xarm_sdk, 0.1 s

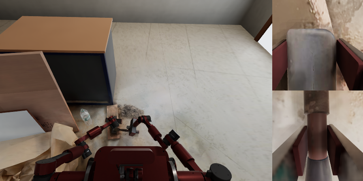R 519 33 44, 4 36 -93, 100 -10 0, 19. L 617 180 40, 34 -5 -94, -10 -100 2, 49. Camera -80 -3 1425, 64 -2 -77, -1 -100 2
right.set_servo_cartesian([519.1, 32.9, 44.2, 180.0, -21.4, 84.4])
right.set_gripper_position(180)
left.set_servo_cartesian([616.8, 180.5, 40.5, 179.1, -20.2, -5.2])
left.set_gripper_position(455)

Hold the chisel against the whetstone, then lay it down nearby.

right.set_servo_cartesian([519.7, 34.0, 39.9, 180.1, -23.3, 84.3])
right.set_gripper_position(0)
left.set_servo_cartesian([616.9, 180.5, 40.5, 179.1, -20.1, -5.1])
left.set_gripper_position(52)
